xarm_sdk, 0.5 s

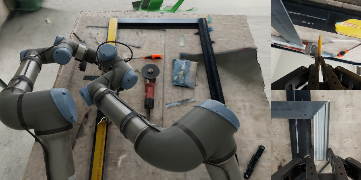R 656 110 79, 2 0 -100, 5 -100 1, 32. L 811 127 100, -3 -87 -49, 97 8 -21, 7. Camera 75 -35 1014, 54 4 -84, 6 -100 0
right.set_servo_cartesian([656.0, 109.9, 78.7, 179.7, -1.3, 2.7])
right.set_gripper_position(314)
left.set_servo_cartesian([811.3, 126.6, 99.5, -157.2, 57.8, 114.5])
left.set_gripper_position(67)

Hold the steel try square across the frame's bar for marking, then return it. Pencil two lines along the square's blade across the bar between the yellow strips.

right.set_servo_cartesian([553.6, 39.8, 119.0, 179.7, -1.2, 2.5])
right.set_gripper_position(0)
left.set_servo_cartesian([757.9, 252.3, 82.6, -177.3, 25.4, 102.4])
left.set_gripper_position(2)
